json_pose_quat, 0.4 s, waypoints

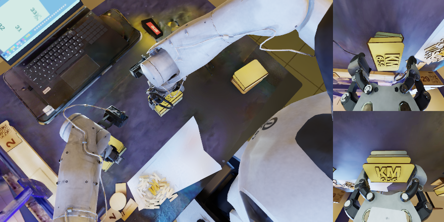R 411 -2 39, 0 0 -100, -8 -100 0, 112. L 413 266 50, -1 -1 -100, -98 -20 1, 104. Camera 180 227 951, 20 -21 -96, -72 -70 0
{"right": {"position": [0.411, -0.002, 0.039], "rotation": [0.002, -0.999, 0.041, 0.001], "gripper": 0.112}, "left": {"position": [0.413, 0.266, 0.050], "rotation": [0.004, 0.775, -0.632, -0.001], "gripper": 0.104}}

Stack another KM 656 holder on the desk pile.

{"right": {"position": [0.411, -0.002, 0.037], "rotation": [0.002, -0.999, 0.036, 0.000], "gripper": 0.120}, "left": {"position": [0.414, 0.267, 0.044], "rotation": [0.001, 0.775, -0.631, -0.001], "gripper": 0.036}}
